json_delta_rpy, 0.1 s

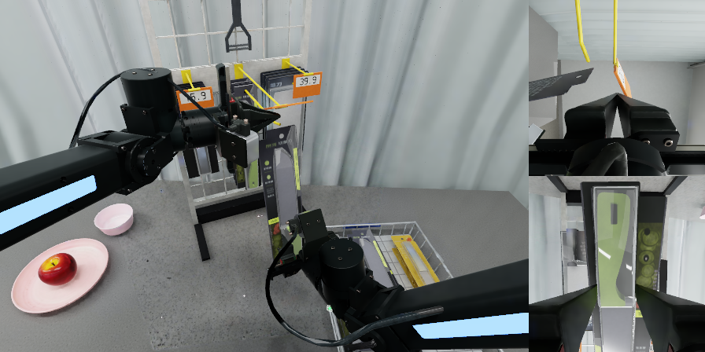R 319 -73 262, 92 30 -26, -31 95 -2, 41. L 358 -32 517, 31 -95 -2, 2 -1 100, 0. Camera -57 3 709, 80 -4 -60, -6 -100 -1

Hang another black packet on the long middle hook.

{"right": {"position": {"x": 0.5, "y": -0.1, "z": 0.5}, "rotation": {"roll": 0.1, "pitch": -0.1, "yaw": -0.1}, "grip": 0.00}}
